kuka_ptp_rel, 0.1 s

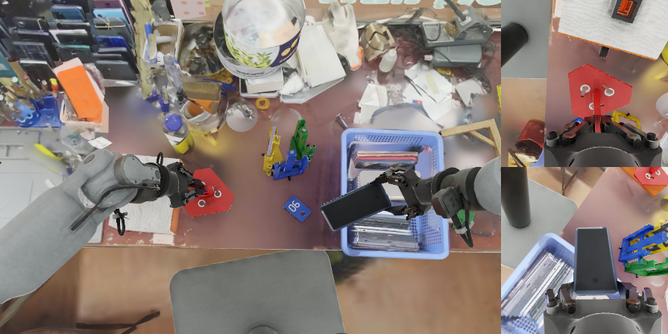R joints 52 -15 -96 121 4 7 -65, 321 -300 198, 18 40 -90, 89 33 32, 67. L joints -7 -35 56 -107 150 -36 -49, 407 73 178, 1 -48 -88, 100 2 0, 10. Camera 177 11 1228, 24 -4 -97, -18 -98 0

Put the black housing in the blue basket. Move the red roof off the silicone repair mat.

R: PTP_REL {A1 -0.25, A2 -0.66, A3 -0.34, A4 -1.49, A5 1.58, A6 0.23, A7 -0.40}
R: GRIP(56.8)
L: PTP_REL {A1 -2.17, A2 -2.56, A3 3.67, A4 1.43, A5 -0.66, A6 1.73, A7 0.69}
L: GRIP(0.3)
